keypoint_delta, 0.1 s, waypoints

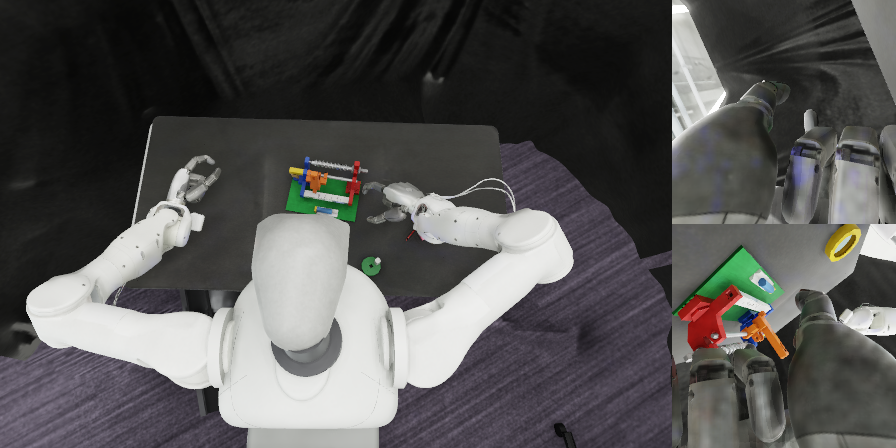R 119 1128 405, -65 76 -7, 15 4 -99, 72, tips -49 -59 201, -46 -143 198, -17 -77 100, 3 -78 93, 23 -84 83. L -328 1055 494, 83 18 54, -56 34 75, 30, tips -45 75 198, -43 114 198, -20 75 101, 1 77 96, 18 80 85. Camera 1240, 1 95 30, 100 -1 0

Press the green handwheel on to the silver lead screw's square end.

R501504484500503498510504491t500500500i500500500 L500500501499502501503499494t500501500i501498499r500500500l500500500
